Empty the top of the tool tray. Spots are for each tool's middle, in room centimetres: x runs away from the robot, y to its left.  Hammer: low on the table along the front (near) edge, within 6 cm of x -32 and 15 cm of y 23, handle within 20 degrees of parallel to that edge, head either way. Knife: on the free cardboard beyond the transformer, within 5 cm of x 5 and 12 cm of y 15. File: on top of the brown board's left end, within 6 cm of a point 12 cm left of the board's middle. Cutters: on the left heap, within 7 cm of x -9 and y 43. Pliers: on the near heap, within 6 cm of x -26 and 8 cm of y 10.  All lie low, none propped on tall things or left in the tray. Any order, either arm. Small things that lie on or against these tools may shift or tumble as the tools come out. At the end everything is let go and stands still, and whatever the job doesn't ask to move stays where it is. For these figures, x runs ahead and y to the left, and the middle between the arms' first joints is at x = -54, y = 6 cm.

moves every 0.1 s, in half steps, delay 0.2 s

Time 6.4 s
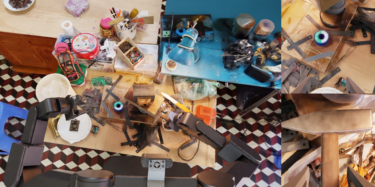C570 R539798322459588525551499586045e626758270 L437758327567571522532499405042e378734249

R500502500500500500460
R498502499500500500460
R498500499500500500469
R499500498500500500478
R498500499500500500478
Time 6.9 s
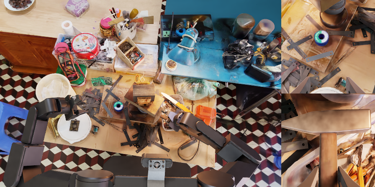C570 R539798322460588525551499586023e626758270 L437758327567571522532499405042e378734249

R498500499500498500478
R500492494
R504488487
R509474469
R512458456
R502458434497492503490
R489458426496488505490
